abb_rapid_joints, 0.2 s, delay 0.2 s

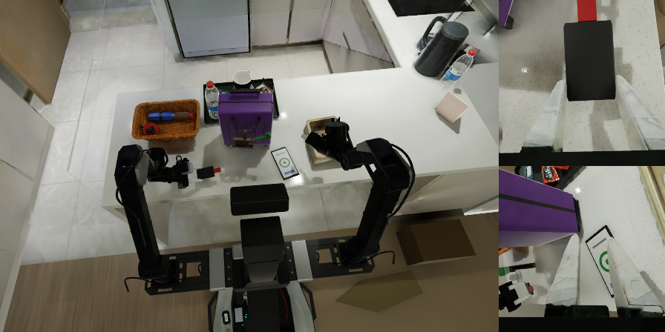R joints 8 108 -40 -31 12 44, 424 -234 150, 72 32 -62, -23 -73 -64, 25. L joints 1 131 -54 -4 -54 87, 364 210 51, 17 -81 -57, -98 -7 -19, 45. Camera -141 27 1065, 46 -3 -89, -10 -100 -2
T_ROB_R: MoveAbsJ [8.0,107.7,-40.0,-30.6,12.2,43.8], vmax, fine, tool0;
T_ROB_R: g_MoveTo 25.3;
T_ROB_L: MoveAbsJ [1.4,130.8,-54.0,-4.0,-53.6,86.5], vmax, fine, tool0;
T_ROB_L: g_MoveTo 45.1;

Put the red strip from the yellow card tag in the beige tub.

T_ROB_R: MoveAbsJ [17.2,110.3,-37.6,-37.0,15.9,16.2], vmax, fine, tool0;
T_ROB_R: g_MoveTo 32.1;
T_ROB_L: MoveAbsJ [-8.2,134.6,-56.9,-17.2,-60.3,82.4], vmax, fine, tool0;
T_ROB_L: g_MoveTo 0.0;
